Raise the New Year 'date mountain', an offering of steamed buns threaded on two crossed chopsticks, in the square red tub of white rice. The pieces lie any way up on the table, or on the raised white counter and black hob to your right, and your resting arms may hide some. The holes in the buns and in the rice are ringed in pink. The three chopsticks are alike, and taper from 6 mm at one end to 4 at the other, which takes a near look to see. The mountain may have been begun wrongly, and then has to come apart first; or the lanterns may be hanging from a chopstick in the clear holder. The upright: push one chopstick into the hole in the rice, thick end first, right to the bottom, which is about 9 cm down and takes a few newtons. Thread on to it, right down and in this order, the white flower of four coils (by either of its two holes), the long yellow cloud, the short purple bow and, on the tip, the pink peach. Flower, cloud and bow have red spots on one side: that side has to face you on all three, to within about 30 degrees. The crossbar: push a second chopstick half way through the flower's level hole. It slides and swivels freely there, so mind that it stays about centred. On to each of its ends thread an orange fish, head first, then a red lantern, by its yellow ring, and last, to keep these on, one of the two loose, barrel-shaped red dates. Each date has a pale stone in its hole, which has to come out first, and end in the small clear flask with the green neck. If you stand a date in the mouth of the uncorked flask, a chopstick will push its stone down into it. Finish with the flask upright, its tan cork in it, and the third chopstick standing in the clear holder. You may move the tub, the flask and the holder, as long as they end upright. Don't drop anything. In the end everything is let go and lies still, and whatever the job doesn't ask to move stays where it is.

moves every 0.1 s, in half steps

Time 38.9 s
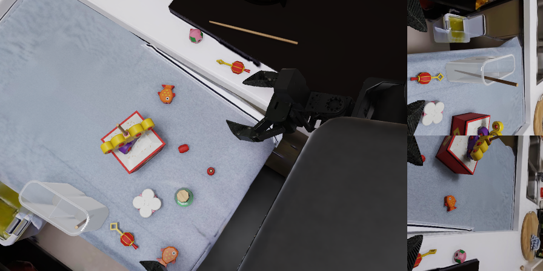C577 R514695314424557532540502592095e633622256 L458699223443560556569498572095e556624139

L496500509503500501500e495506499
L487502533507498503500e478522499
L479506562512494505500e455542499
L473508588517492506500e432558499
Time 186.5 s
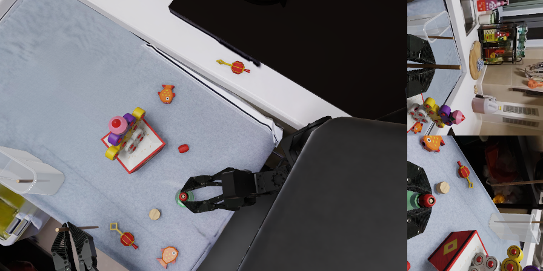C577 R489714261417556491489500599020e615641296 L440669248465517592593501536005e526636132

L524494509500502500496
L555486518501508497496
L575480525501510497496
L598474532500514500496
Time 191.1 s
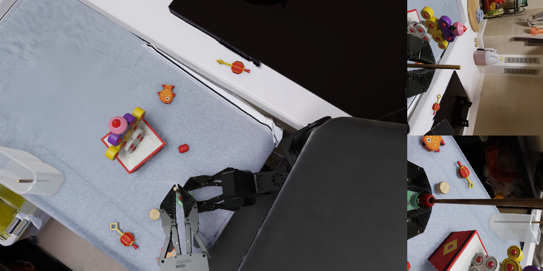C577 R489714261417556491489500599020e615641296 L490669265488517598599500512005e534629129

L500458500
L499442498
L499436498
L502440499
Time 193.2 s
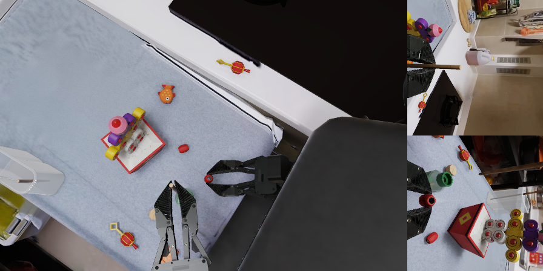C577 R505715273411546504507503600020e625633296 L490652265488517598599500512005e534623125

R538536552497530499490
R503526545498534497490
R484528540499536491490
R465520530501532490490
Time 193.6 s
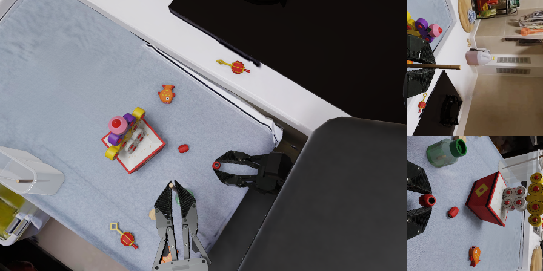C577 R508724282418552524530502596020e624636289 L490652265488517598599500512005e534623125

R454514525501528490490
R459510517500518496490
R468508512500510500490
R486514511
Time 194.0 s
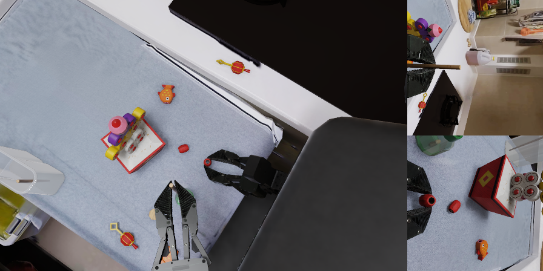C577 R503728284424556533540499592020e619641283 L490652265488517598599500512005e534623125

R490510506
R491506505
R492502502
R490498503
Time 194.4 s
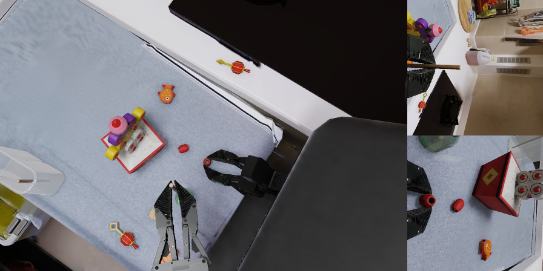C577 R503731284424556534540499592020e618642282 L490652265488517598599500512005e534623125

R491498501
R490496503
R492494502
R494494501
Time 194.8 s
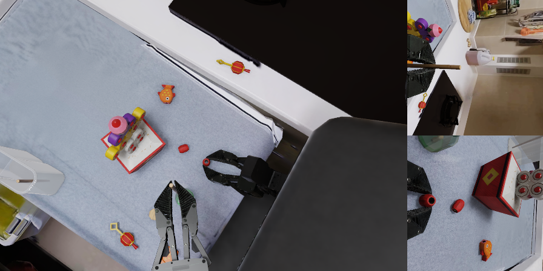C577 R502731284424556534540499592020e617642282 L490652265488517598599500512005e534623125

R494494501
R494494501
R495494503
R495494503
R497494502
R497494502
R497494502
R497494502
R497494502
R497496502
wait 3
R498498501501500502523
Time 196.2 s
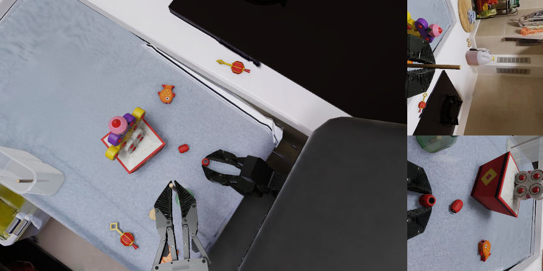C577 R502731284424555534540500591021e617642282 L490652265488517598599500512005e534623125

R498498501501500502523
R500502500500500500520
R502502499500500500509
hold
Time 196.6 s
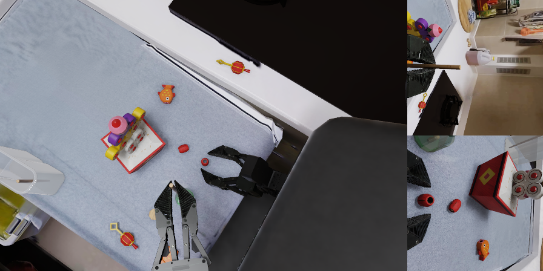C577 R502730285423554534541500591042e618642282 L490652265488517598599500512005e534623125

hold
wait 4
R510494494
R522484489
R536474483
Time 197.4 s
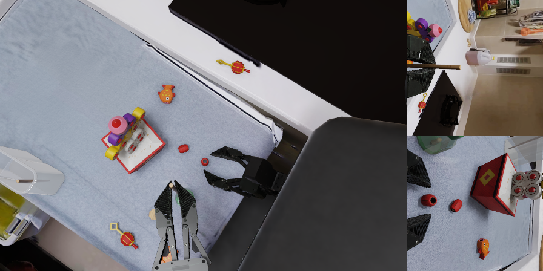C577 R504728284423554534541500591042e619641282 L490652265488517598599500512005e534623125

R546468480
R537470485494504506500
R523472491489510513500
R510466501481518523500
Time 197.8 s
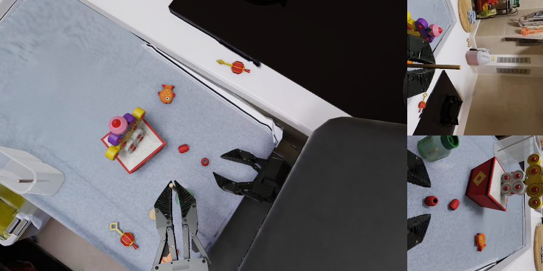C577 R509721281421549535545509589042e624637282 L490652265488517598599500512005e534623125

R504460507473524532500
R503454512464526538500
R503454512456526540500
R499454514451524539500
